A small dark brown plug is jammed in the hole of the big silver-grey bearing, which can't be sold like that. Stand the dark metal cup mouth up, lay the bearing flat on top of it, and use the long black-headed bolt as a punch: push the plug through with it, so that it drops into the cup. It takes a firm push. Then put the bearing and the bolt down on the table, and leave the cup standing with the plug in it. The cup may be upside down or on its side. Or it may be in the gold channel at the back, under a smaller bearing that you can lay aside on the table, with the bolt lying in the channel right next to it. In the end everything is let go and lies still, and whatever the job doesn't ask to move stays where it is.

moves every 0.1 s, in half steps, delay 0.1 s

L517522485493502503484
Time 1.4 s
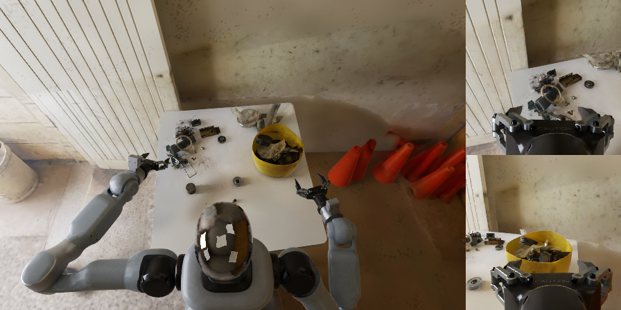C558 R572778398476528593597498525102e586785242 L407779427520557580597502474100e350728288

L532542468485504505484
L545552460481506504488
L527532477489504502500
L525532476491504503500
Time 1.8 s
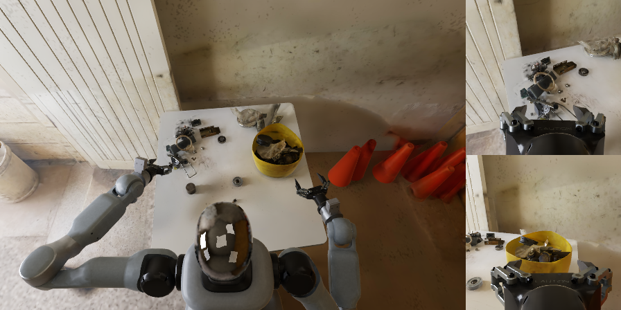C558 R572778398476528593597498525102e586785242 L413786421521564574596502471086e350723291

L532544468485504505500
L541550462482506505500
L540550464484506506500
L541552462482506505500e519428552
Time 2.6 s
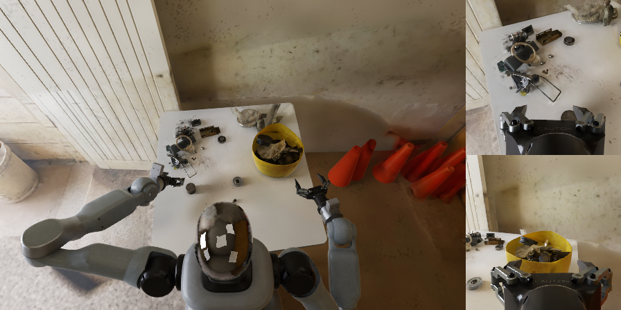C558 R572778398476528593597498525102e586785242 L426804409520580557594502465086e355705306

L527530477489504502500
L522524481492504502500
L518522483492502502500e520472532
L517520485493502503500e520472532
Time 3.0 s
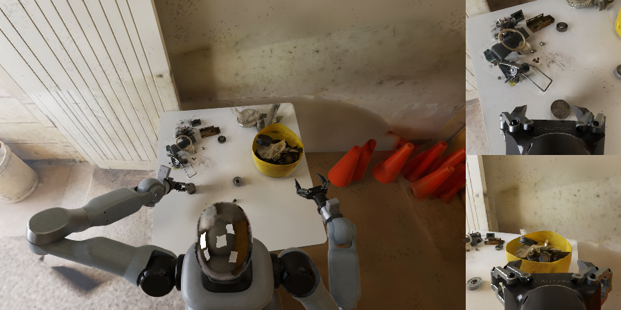C558 R572778398476528593597498525102e586785242 L431808405520583552593501464086e358700313

L513518484493504503500
L508512488
L507510493
L509512494496500502500
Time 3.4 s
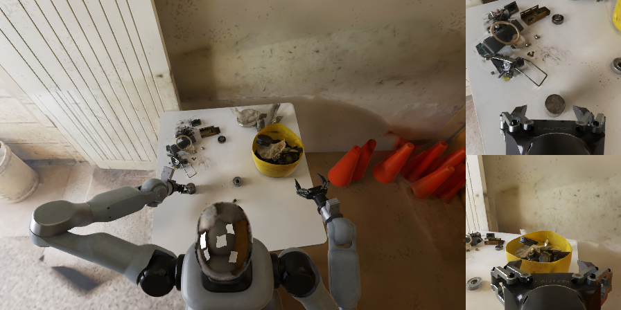C558 R572778398476528593597498525102e586785242 L432811403520584550593500463086e360698316

L510510492e511488519
L509508494497502501500
L508512488496502500500
L508512488494500501500
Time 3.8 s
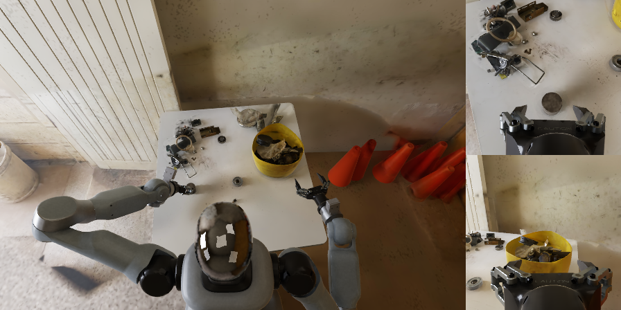C558 R572778398476528593597498525102e586785242 L434813402519586548592500462086e361697319

L506508494
L503502499
hold
hold
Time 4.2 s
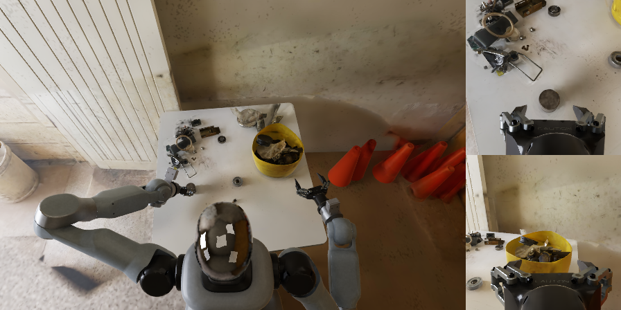C558 R572778398476528593597498525102e586785242 L435813401519587546592500462086e363697322

hold
L502522504
L505542508
L506548513
L508542522
L508540524
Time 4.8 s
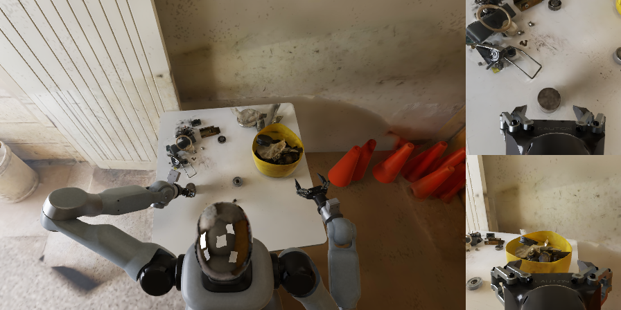C558 R572778398476528593597498525102e586785242 L436822403519587546593500462086e365698329

L508540524
L506532520
L504524517
L503512509500502500494
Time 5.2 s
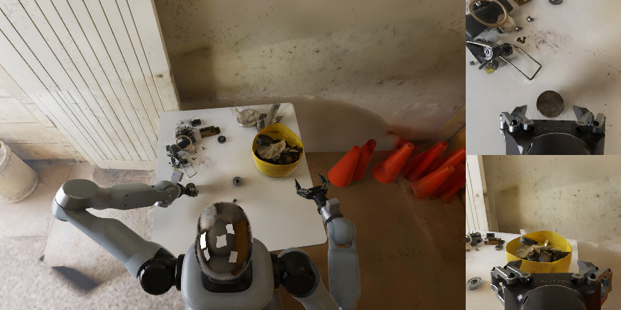C558 R572778398476528593597498525102e586785242 L437829407519587546593500462086e368701336

L502504504500502500494
L501500503502502501487
L502500501500502500487
L501500498500500500487
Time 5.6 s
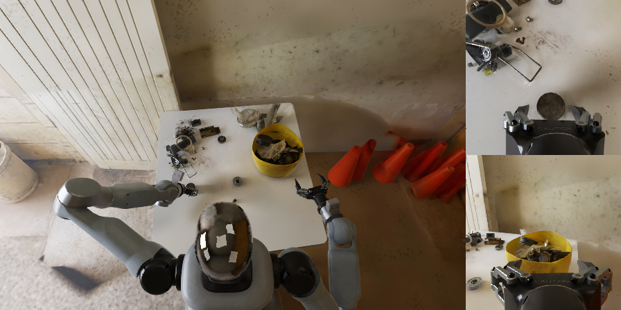C558 R572778398476528593597498525102e586785242 L437830408519587546592500461071e369701337

L500500500500500500487
L501500498500500500487
L501500498500500500487
L501500498500500500487
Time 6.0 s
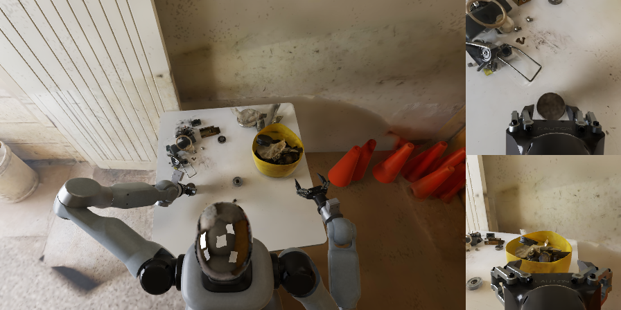C558 R572778398476528593597498525102e586785242 L437830408519587546592500461054e369701337

L501500498500500500487
L500500500500500500487
L500500500500500500487
L500500500500500500494
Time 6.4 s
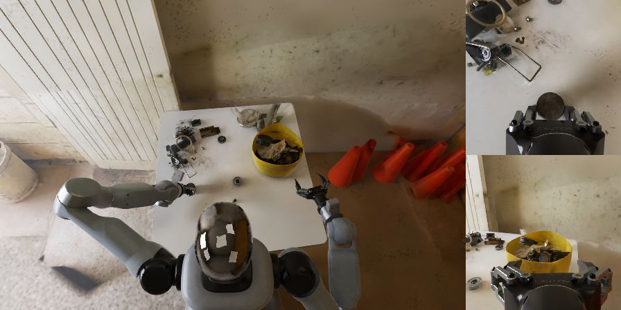C558 R572778398476528593597498525102e586785242 L437830408519587546592500461048e369701337

L500500500500500500494
L500478500500500500494
L500456500500500500504
L500426504
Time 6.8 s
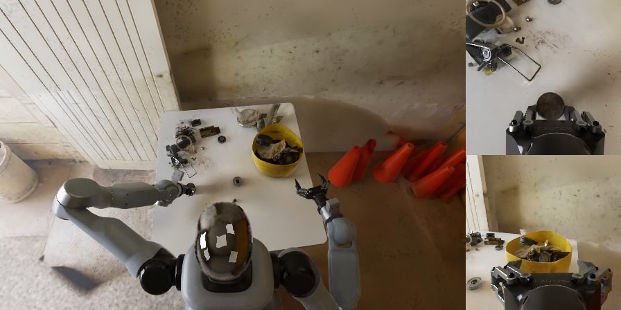C558 R572778398476528593597498525102e586785242 L437826408519587546592500461048e368699334

L499414502
L502444504
L502484501
hold
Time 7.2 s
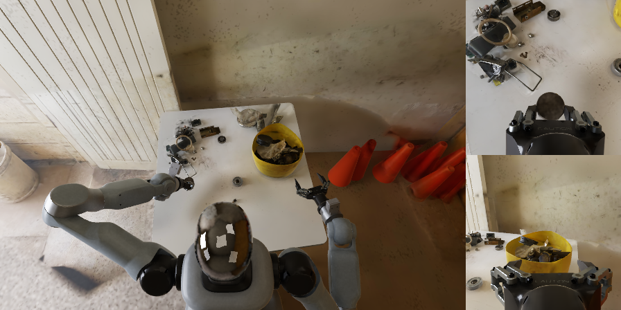C558 R572778398476528593597498525102e586785242 L438815408519587546592500461048e366695328

hold
hold
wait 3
R468500501502486504484 L513488499498498484500
R438498500506472509484 L525478495495496471500
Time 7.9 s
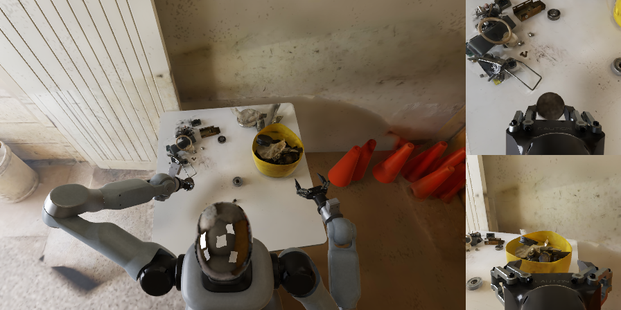C558 R567778398469526591595499532094e588783242 L440813407526586545592492462048e364696326

R457502501505480508488e534472503 L512484500497496479500
R458504502503480507500e540470509 L512484500497496479500
R439506499505470508500 L523476498493494470500
R458504502503480507500 L513482501494494480500
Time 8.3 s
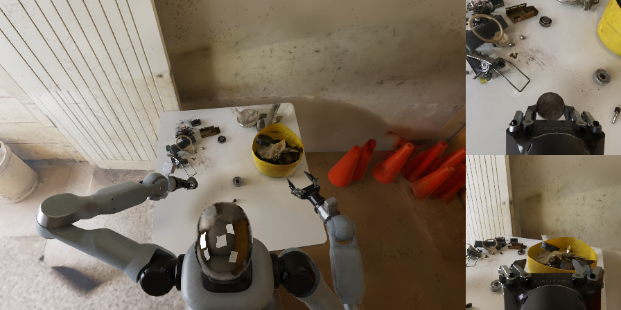C558 R556778398452520585587503549086e594781246 L444810406539582542590475465048e360701319

R460504503503480507500 L512482503497496479500
R435498501506470509500 L524474499496496469500
R458502502505480508500 L513482501497496479500
R458502502505480508500 L514482500497496479500
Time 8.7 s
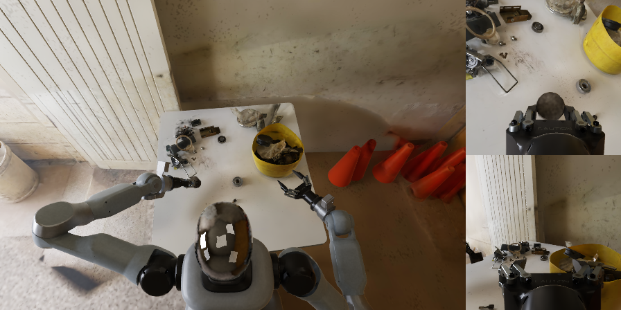C558 R545777398437514577578505563086e598781252 L448806405552575541585459468048e357705315

R438500500506470509500 L524476496493494470500
R457502503503480507500 L513486499494496480500
R459502505503480507500 L513484501497496479500
R438498500506470509500 L524474499496494469500
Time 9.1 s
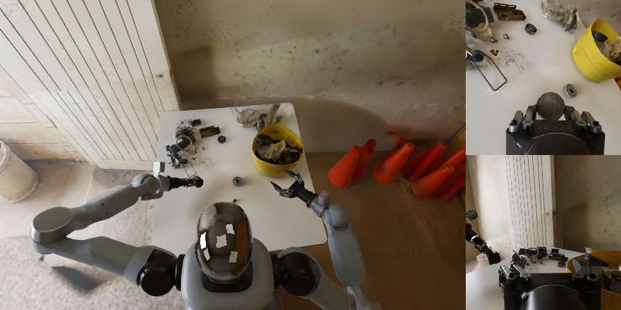C558 R536777397426509566567507574086e601781259 L451802404562568540578445471048e355708312

R457500503506480506500 L514484500495496478500
R457502503505480508500 L513482501495496478500
R438500500505470510500 L522474500495496471500
R456500505503480507500 L514484500497496479500
